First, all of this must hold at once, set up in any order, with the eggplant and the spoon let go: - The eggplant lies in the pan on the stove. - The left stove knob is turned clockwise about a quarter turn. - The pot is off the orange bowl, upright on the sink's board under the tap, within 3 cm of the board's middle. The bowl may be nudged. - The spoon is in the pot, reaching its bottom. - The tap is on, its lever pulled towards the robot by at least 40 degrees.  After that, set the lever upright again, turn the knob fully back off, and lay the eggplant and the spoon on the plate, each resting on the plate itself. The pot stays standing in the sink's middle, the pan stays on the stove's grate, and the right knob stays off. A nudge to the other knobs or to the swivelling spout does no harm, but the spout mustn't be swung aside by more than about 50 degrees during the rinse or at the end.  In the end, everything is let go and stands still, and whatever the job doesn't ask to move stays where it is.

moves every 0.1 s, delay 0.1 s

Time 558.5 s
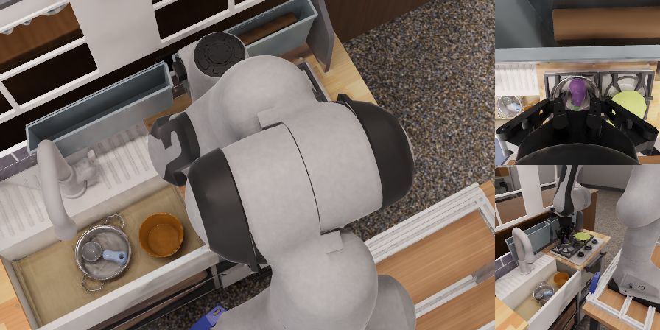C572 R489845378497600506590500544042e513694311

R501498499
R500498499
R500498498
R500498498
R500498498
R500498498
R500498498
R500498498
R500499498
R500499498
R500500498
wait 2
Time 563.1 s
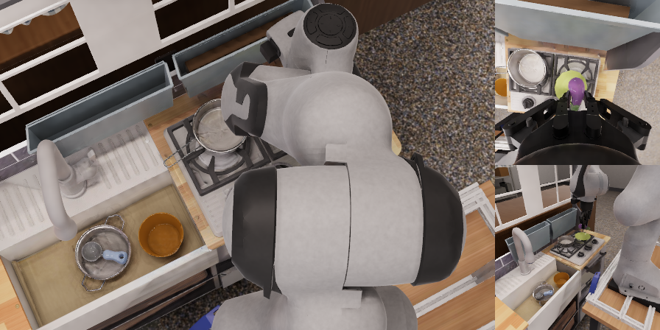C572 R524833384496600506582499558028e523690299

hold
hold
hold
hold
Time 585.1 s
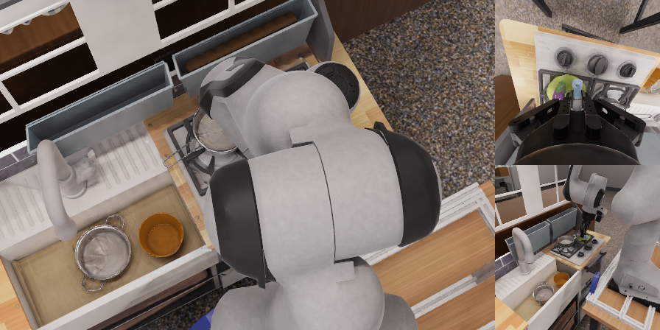C572 R516843376485597517422498438016e518691305

R498506508
R498506508
R498506507
R499505505
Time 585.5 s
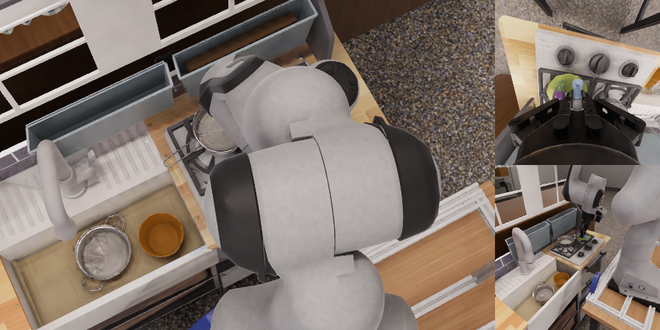C572 R515844377485597517422499437016e518692307

R500503502
hold
R501501498
R501501497
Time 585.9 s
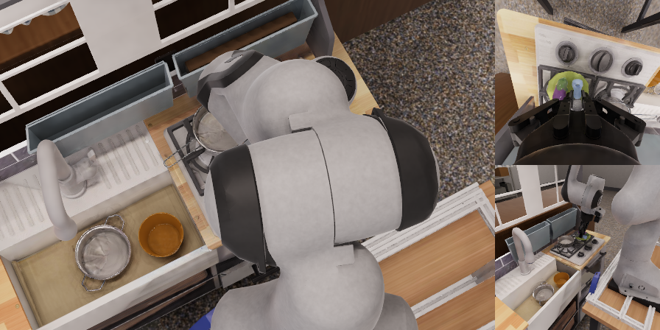C572 R515844379485597517423499437016e518692309

R501501497
R501501497499500500514
R501501497499500500507
R501501497500500500507
hold
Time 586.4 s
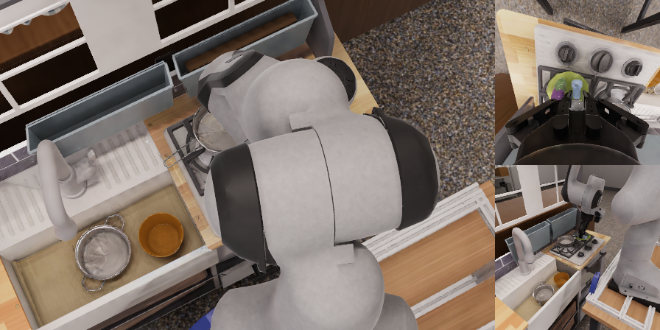C572 R515845378485597516423499437022e518693309

R500498500
R500497501
R500496501
R500497501
R500497501
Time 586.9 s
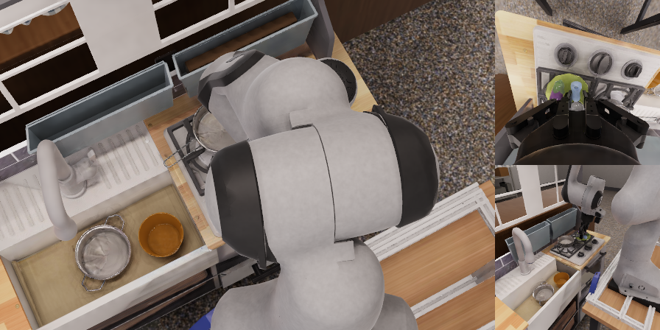C572 R515845378485598516423498437023e518693310

R500497501
R501489500
R502482498
R503475496499501500500
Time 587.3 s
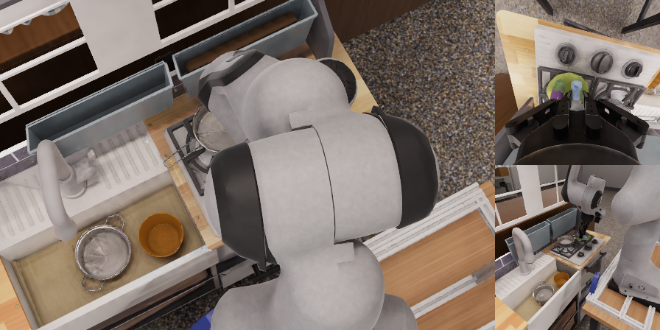C572 R515844379485597517423499436023e518692308

R503470492497501500500
R499463488493501498500
R497458485490502495500
R496453483488502492500
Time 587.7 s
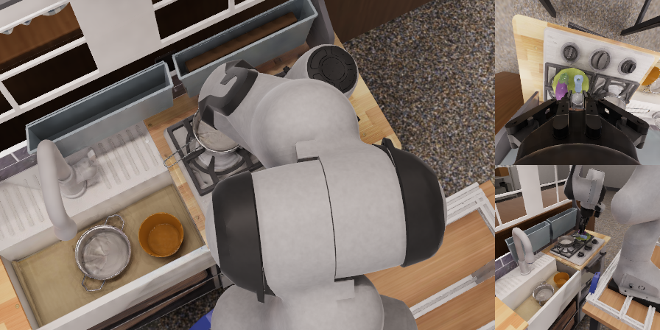C572 R515837379487598515424499435023e518690299

R496451482487503489500
R497452483487503488500
R499453486488503488500
R502467490491503491500
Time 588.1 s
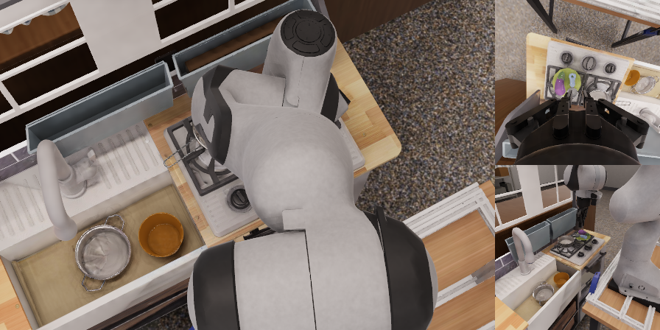C572 R513824376495600504424498435023e515689283

R504481493494503493500
R506493494496502496500
R506499494496502497500
R506501495496502497500
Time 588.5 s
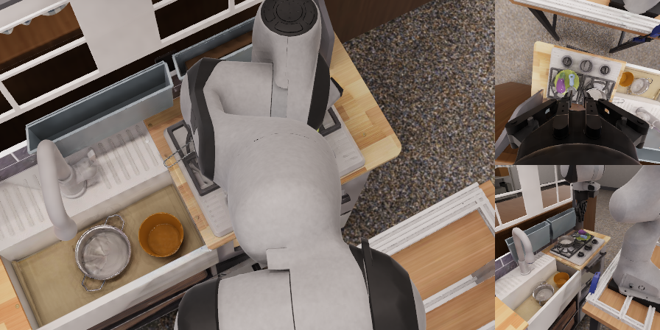C572 R512817375499600500423500436023e512689276

R506501496496502497500
R504500498497502498500
hold
hold
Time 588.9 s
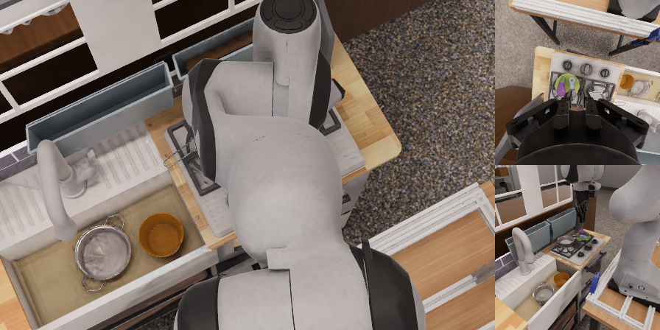C572 R513817374502600498422500437023e512689276

hold
hold
hold
hold
